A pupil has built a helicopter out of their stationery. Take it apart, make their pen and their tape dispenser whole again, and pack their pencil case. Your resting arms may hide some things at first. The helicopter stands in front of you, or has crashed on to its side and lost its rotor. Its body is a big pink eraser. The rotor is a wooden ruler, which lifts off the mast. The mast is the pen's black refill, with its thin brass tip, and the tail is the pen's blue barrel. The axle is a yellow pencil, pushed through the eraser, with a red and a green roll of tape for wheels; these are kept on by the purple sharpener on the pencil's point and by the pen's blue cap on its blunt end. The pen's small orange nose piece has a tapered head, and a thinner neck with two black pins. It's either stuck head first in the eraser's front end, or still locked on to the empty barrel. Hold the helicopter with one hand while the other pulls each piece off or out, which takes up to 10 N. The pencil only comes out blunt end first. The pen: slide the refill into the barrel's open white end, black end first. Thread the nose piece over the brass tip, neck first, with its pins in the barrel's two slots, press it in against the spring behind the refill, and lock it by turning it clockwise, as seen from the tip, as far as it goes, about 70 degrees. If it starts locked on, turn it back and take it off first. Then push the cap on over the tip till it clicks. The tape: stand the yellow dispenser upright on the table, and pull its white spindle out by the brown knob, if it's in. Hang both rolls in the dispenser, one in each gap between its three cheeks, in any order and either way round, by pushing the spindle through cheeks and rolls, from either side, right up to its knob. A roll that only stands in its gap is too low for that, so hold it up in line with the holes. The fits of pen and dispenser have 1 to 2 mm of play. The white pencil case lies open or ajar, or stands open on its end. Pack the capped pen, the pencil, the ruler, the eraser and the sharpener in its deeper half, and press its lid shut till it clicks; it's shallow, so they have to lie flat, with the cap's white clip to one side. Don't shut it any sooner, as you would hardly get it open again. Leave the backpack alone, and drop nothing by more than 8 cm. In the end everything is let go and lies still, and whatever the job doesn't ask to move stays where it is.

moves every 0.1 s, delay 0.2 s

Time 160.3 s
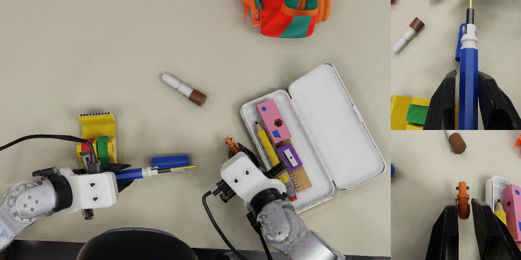C574 R520725308460543581573461556011e568693239 L479719295575555535517535408016e414684244

R493478494523468482490 L498502499
R494477485523467482490 L499501500
R493476482523467483490
R494477481523467483490
R495478480522467483490
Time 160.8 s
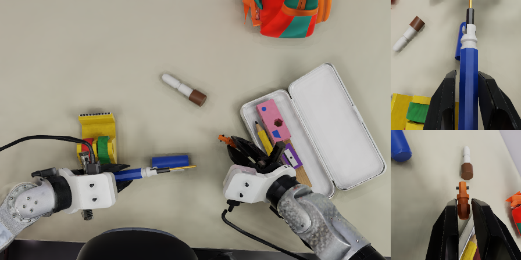C574 R518720308436537568529430565011e571685242 L478719295575555536517536408016e414684244

R495481482520470484490
R495484484518474486490
R490489489514481490490
R486493492510487493490
R489494497506493497490
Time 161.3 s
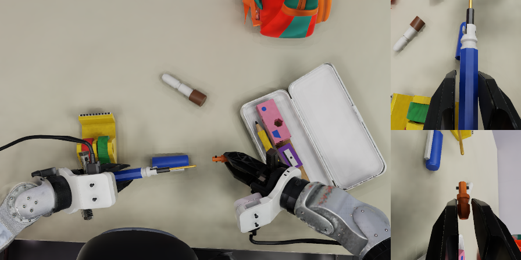C574 R515714300421539547486414548011e574678243 L478719295575556536517536408016e414684244

R494495499504497498490
R499495501503499499490
R499494502503499500490
R500495502
R500495502
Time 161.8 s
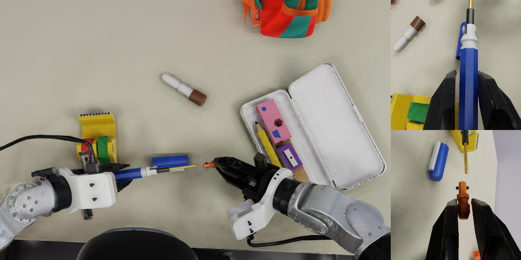C574 R512714298419540543479412543011e573678244 L478719295575556536517536408016e414684244

R500495502
R501496502
R501497501
hold
hold
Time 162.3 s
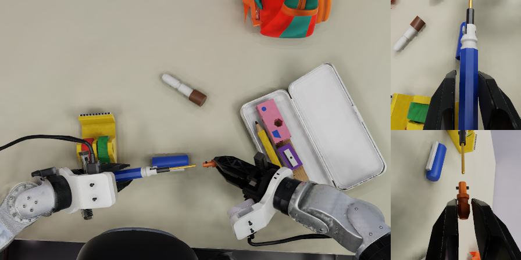C574 R512713299419540543478411541011e573678244 L478719295575556536517536408016e414684244

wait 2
R497498500501499499490
R494496500502497498490
R493497499502498498490
R493500499
R495501498
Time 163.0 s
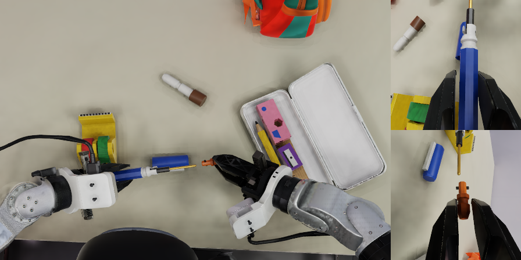C574 R511712299419540542476411539011e573678244 L478719295575556536517536408016e414684244

R497502499
R499502499
R500502499
R499502499
R499502499
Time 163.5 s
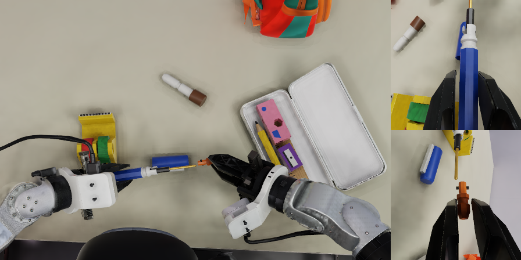C574 R510711299419540542476411538011e573678245 L478719295575556536517536408016e414684244

R499502499
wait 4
R501502500
R501504500499499499490
R501503501
hold
hold
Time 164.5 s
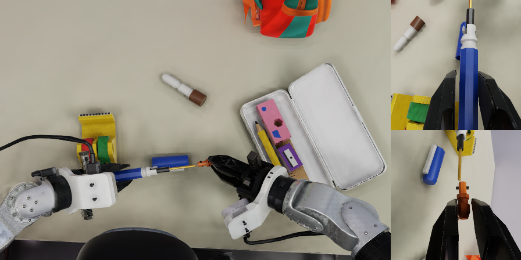C574 R510713299419541542475411539011e573679245 L478719295575556536517536408016e414684244

hold
hold
hold
hold
hold
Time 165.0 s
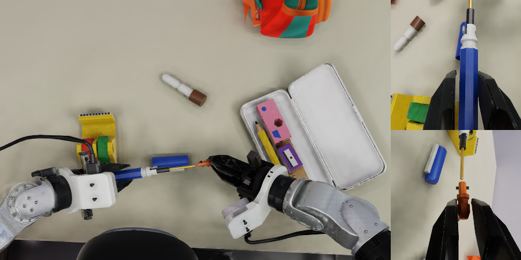C574 R510713299419541541474411539011e573679245 L478719295575556536517536408016e414684244

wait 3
R499499500500499501490
R498500500
R497501499
R495501499
R495501499
R494502499
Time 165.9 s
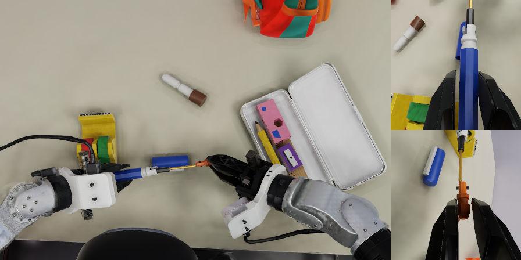C574 R509713299418540540475411539011e573679245 L478719295575556536517536408016e414684244

R492502499
R489502498
R487502498
R486502498
R486502498
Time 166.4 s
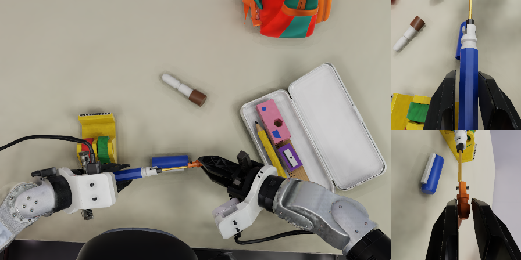C574 R505713298418540540476411539011e572682246 L478719295575556536517536408016e414684244

R487502497
R492502498
R496501498
R498500498
R498500498
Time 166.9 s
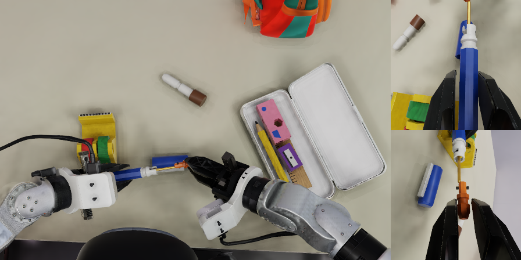C574 R501714298418541541476412540011e570685248 L478719295575556536518535408016e414684244

R498500498
R498500498
R498500498
hold
hold
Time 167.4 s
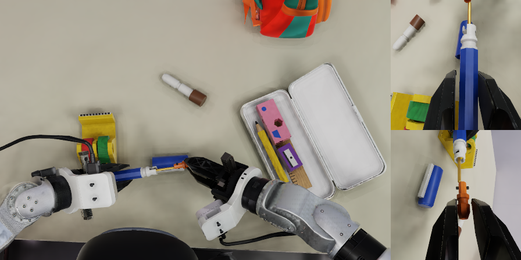C574 R501714298418541541475411539011e570685248 L478719295575556536518535408016e414684244

hold
hold
R503499500
R506499501
R507498501
R507499504 L498502500
